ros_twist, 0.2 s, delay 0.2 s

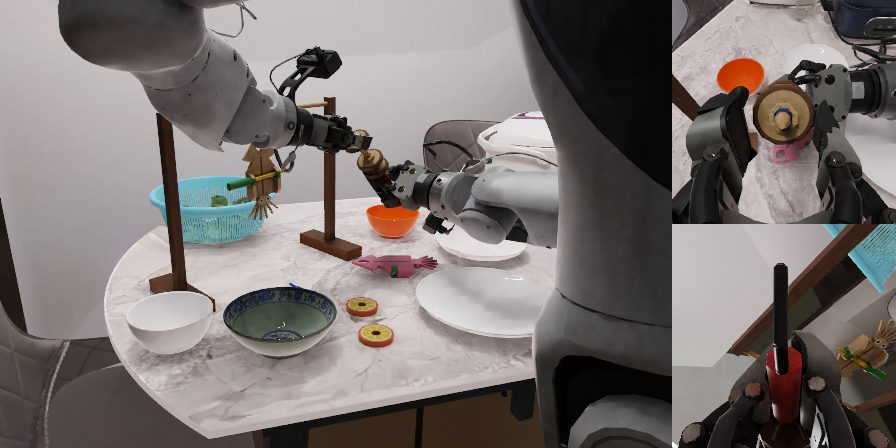R 490 -128 165, 100 5 -1, -4 74 -67, 7. L 457 -48 250, 3 -96 -26, -100 -3 -2, 45. Camera -193 560 407, 71 -63 -32, -66 -75 0

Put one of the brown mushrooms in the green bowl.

right_twist: {linear: {x: 0.000, y: 0.000, z: 0.000}, angular: {x: 0.00, y: 0.00, z: 0.00}}
right_gripper: {position: 0.000}
left_twist: {linear: {x: -0.020, y: 0.105, z: 0.063}, angular: {x: 0.08, y: -0.02, z: -0.04}}
left_gripper: {position: 0.034}
